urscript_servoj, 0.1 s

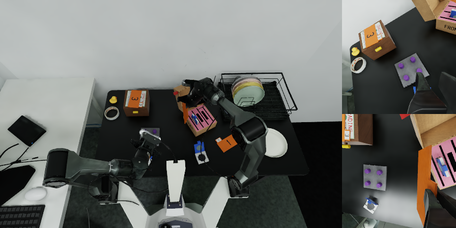R joints 28 103 -86 6 60 25, 365 -91 260, 21 22 -95, 1 -97 -22, 3. L joints -83 74 -30 65 56 -94, 193 104 245, 76 -10 -65, -40 -85 -34, 25. Camera -167 10 1078, 51 -2 -86, -5 -100 -1
servoj([0.4873, 1.7965, -1.5012, 0.1019, 1.0516, 0.4402]) # right
rq_move(248) # right
servoj([-1.4432, 1.2962, -0.5229, 1.1367, 0.9819, -1.6347]) # left
rq_move(192) # left

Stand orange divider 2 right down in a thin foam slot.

servoj([0.5863, 1.7776, -1.5096, 0.0985, 1.0774, 0.6821]) # right
rq_move(255) # right
servoj([-1.4007, 1.3456, -0.5219, 1.2027, 0.9467, -1.6896]) # left
rq_move(193) # left
